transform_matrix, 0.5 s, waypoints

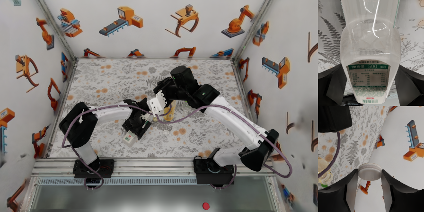R 282 -31 306, 42 70 -58, 48 37 79, 39. L 173 110 23, 3 -1 -100, -56 -83 0, 73. Camera -168 -19 944, 49 -1 -87, -1 -100 1
right matrix: -0.773 0.479 0.416 0.282 0.609 0.374 0.700 -0.031 0.180 0.794 -0.580 0.306; gripper: 0.039
left matrix: 0.831 -0.555 0.028 0.173 -0.555 -0.832 -0.015 0.110 0.032 -0.003 -0.999 0.023; gripper: 0.073

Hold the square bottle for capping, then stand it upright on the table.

right matrix: -0.773 0.480 0.416 0.282 0.609 0.375 0.699 -0.031 0.180 0.794 -0.581 0.306; gripper: 0.034
left matrix: 0.831 -0.555 0.028 0.173 -0.555 -0.832 -0.015 0.110 0.032 -0.003 -0.999 0.022; gripper: 0.062
